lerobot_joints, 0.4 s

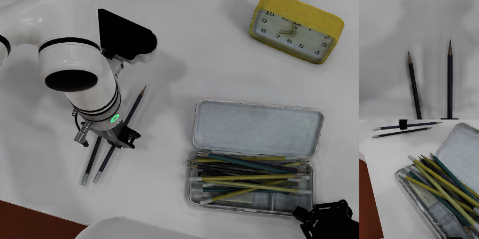R joints 22 72 -171 -80 -163 25 203, 249 -151 25, 29 69 -67, 92 -39 0, 0. L joints -53 -84 -31 -91 113 -69 -56, 289 161 42, 2 -2 -100, -19 -98 1, 6. Camera 109 9 752, 32 8 -94, 25 -97 0
{"right_j1.pos": 21.6, "right_j2.pos": 72.3, "right_j3.pos": -170.9, "right_j4.pos": -79.6, "right_j5.pos": -163.0, "right_j6.pos": 24.9, "right_j7.pos": 203.1, "right_grip.pos": 0, "left_j1.pos": -53.1, "left_j2.pos": -84.1, "left_j3.pos": -31.0, "left_j4.pos": -91.0, "left_j5.pos": 112.5, "left_j6.pos": -69.1, "left_j7.pos": -56.1, "left_grip.pos": 9}

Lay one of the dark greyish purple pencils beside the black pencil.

{"right_j1.pos": 21.6, "right_j2.pos": 72.3, "right_j3.pos": -170.9, "right_j4.pos": -79.6, "right_j5.pos": -163.0, "right_j6.pos": 24.9, "right_j7.pos": 203.1, "right_grip.pos": 0, "left_j1.pos": -50.1, "left_j2.pos": -87.2, "left_j3.pos": -30.3, "left_j4.pos": -85.5, "left_j5.pos": 114.4, "left_j6.pos": -68.0, "left_j7.pos": -61.9, "left_grip.pos": 3}
